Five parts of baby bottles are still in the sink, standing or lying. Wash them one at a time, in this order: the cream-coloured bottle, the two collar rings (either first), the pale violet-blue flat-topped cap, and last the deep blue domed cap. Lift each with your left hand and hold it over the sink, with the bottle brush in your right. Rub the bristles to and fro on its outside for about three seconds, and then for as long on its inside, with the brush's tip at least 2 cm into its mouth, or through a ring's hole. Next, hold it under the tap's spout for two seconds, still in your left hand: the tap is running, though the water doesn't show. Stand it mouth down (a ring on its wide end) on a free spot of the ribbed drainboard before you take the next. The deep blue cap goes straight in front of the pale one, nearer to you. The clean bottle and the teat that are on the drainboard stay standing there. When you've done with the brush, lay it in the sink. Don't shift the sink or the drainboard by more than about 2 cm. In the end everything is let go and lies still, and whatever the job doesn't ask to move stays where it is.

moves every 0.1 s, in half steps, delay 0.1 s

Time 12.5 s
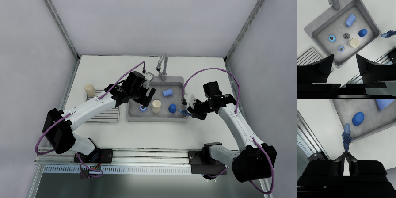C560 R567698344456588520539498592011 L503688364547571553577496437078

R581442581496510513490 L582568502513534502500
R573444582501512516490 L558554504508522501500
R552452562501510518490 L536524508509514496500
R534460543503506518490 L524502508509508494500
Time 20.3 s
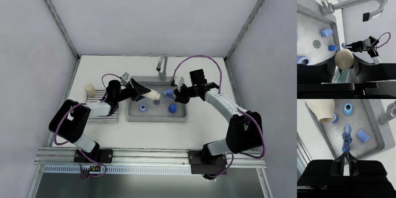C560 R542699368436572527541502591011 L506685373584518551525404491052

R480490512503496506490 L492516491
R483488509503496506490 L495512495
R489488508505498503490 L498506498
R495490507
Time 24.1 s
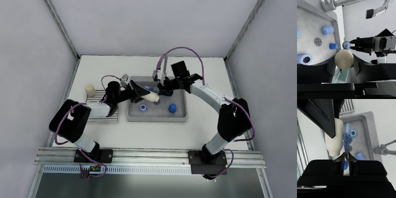C560 R520692374427566519522496597011 L505688371585519549526404493052

R499504492496498499490
R468502504498492498490
R461500509500490498490
R461502509500490498490
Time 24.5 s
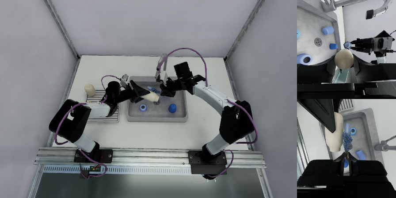C560 R520691374427565520523496597011 L505688371585519550526404493052

R503514493495500497490
R542522482493508495490
R560526473491510495490
R569530463489512494490
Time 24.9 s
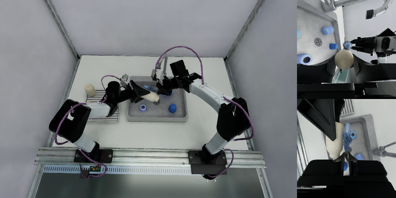C560 R519691374427565519521496598011 L505688371585519549526404493052

R592530459489520494490
R612534456489526494490
R622538446489530496490
R617538441491528495490
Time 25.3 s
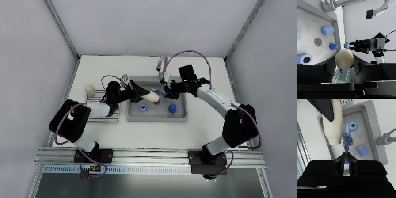C560 R530694371429567523530498595011 L505688371585519550526404493052

R575532430493516497490
R539528422495504497490
R508524430495494497490
R493522438495490497490
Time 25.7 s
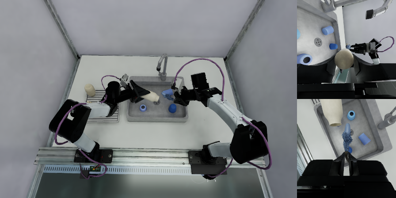C560 R541695362431566530538497592011 L505688371585519550526404493052

R483520460493488497490
R482522477491490495490
R491522485491494495490
R498522490491498495490
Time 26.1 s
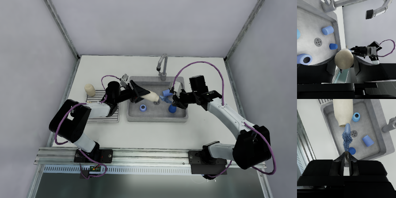C560 R537694359430566527533497594011 L505688371585519550526404493052

R502520487491498495490 L502496500
R502520487493498495490 L502496500
R502520487493498495490 L502496500
R502520487493498495490 L502496500
R502518487493498495490 L502496500
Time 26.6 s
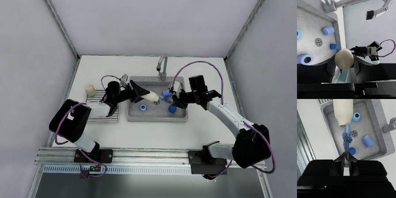C560 R537695359430566527533497594011 L505688371584519550526404493052

R502518487493498497490 L502496500
R502514489493498497490 L502494500
R504514489495498497490 L502492500
R502512489 L502492500
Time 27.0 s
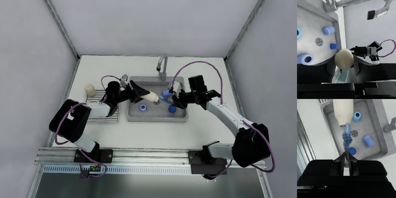C560 R537695359430566526533498594011 L505689371584520550527404494052

R504510489 L502492500
R504510489 L502492500
R505508491 L502492500
R503506495 L502494500
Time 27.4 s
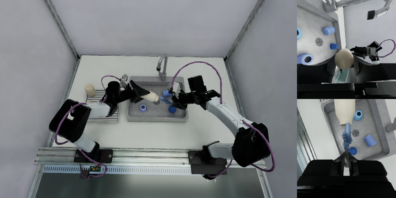C560 R537696358430568524532500595011 L505688371584520550526404494052

R504502501 L502496500
R502492514504504501490 L499508496
R501490518507504503490 L497514494494500503490
R501490516507504503490 L497514494494500503490
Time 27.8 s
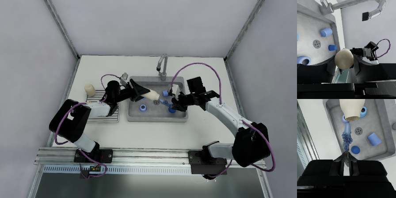C560 R537698355431569521531502595011 L505686372585516551524404490052

R498490514507502503490 L497514494494500503490
R498490514507502503490 L499514494494500503490
R500492512 L497514494494500503490
R500492510 L497512494
R501494506 L497510496
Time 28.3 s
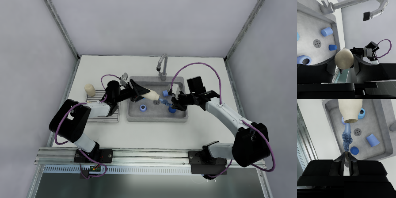C560 R537697357430568522531500595011 L505686372585517550525404491052

R503496504 L499508496
R502496502 L499506496
L499504496
L498504498
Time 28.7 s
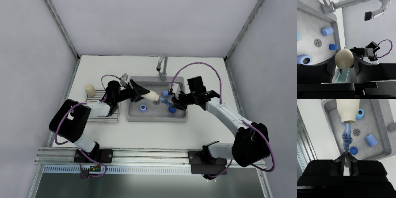C560 R537697357430568523532500595011 L505687372584519550526404493052

hold
R497496507
R497494515
R489492516
R483490519500498500490
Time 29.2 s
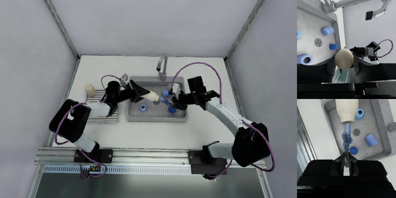C560 R537697358431568523532500595011 L505688372584519550526404493052

R477488518500496500490
R473488517500494500490
R470486515500494502490
R466484514502492502490 L501500496
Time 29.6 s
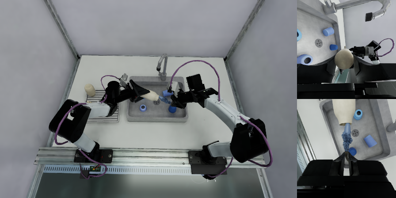C560 R536697360431569523532501595011 L505688372584519552526404493052

R462480515505490503490 L503500493
R464480514505492503490 L503500495
R458480514505490503490 L501500496
R449478511505486503490
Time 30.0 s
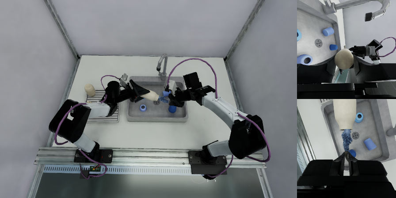C560 R533697361430569520529501596011 L505687372584519551526404493052

R436476515505484503490
R430474520505484503490
R454480516505490503490
R481488507
